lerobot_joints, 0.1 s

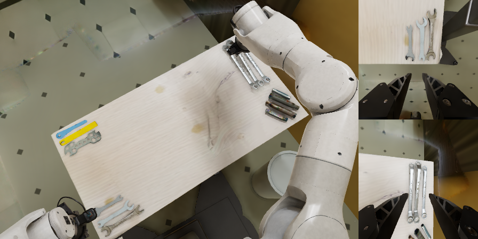R joints 17 -39 -55 -55 105 50 2, 513 -543 127, 21 -27 -94, 0 -96 28, 49. L joints -45 -50 79 -127 -60 31 -19, 279 234 87, 0 0 -100, -100 1 0, 26. Camera 158 -44 972, 28 -17 -95, -53 -85 0
{"right_j1.pos": 17.2, "right_j2.pos": -39.3, "right_j3.pos": -55.2, "right_j4.pos": -54.7, "right_j5.pos": 105.3, "right_j6.pos": 49.7, "right_j7.pos": 1.6, "right_grip.pos": 59, "left_j1.pos": -45.0, "left_j2.pos": -49.7, "left_j3.pos": 79.2, "left_j4.pos": -127.3, "left_j5.pos": -59.6, "left_j6.pos": 30.7, "left_j7.pos": -18.7, "left_grip.pos": 31}

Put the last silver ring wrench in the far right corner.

{"done": true}
